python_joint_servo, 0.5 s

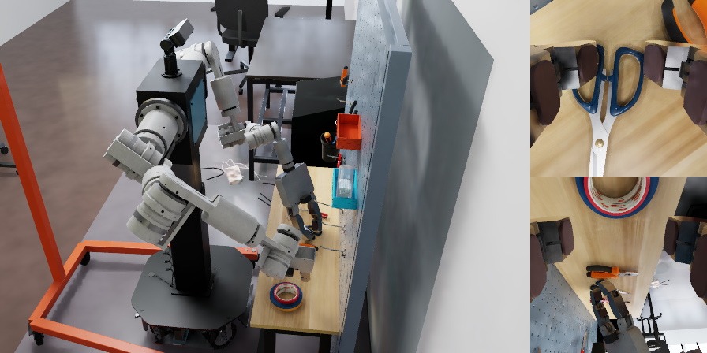R joints -130 -29 -88 94 -26 54 75, 444 -395 122, -2 52 -85, -99 8 8, 101. L joints -110 -109 157 -91 4 93 -34, 523 -61 19, 37 -26 -89, -60 -80 -1, 49. Camera 490 -1623 1359, -8 82 -56, 99 10 0
right.servo_j([-2.271, -0.502, -1.534, 1.648, -0.448, 0.949, 1.313])
right.gripper.move(0.101)
left.servo_j([-1.915, -1.899, 2.744, -1.583, 0.063, 1.618, -0.593])
left.gripper.move(0.049)

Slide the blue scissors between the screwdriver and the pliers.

right.servo_j([-2.278, -0.500, -1.532, 1.647, -0.448, 0.947, 1.307])
left.servo_j([-1.917, -1.931, 2.745, -1.539, 0.094, 1.617, -0.643])
left.gripper.move(0.048)
